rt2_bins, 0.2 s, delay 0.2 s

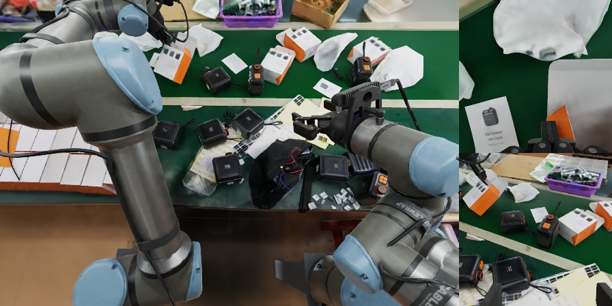R 409 -176 266, 74 34 -58, 42 -91 -1, 88. L 818 274 101, 21 -15 -97, -49 -87 3, 2. Camera 76 8 752, 40 2 -92, 2 -100 -2

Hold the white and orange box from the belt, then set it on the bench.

0 128 128 128 128 128 128 0 126 126 137 117 110 123 255
